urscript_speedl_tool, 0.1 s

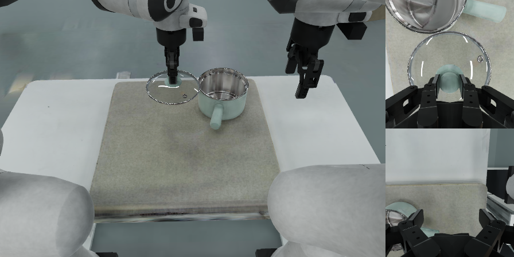R 229 419 526, -2 100 -3, 2 -3 -100, 85. L -60 504 673, -2 100 -1, 5 0 -100, 30. Camera 722, -1 74 68, 100 1 0

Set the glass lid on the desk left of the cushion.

speedl(in_tool([0.000, 0.000, 0.000, 0.00, 0.00, 0.00]), a=5) # right
rq_move(0) # right
speedl(in_tool([-0.088, 0.028, 0.011, -0.01, 0.00, -0.03]), a=5) # left
rq_move(255) # left
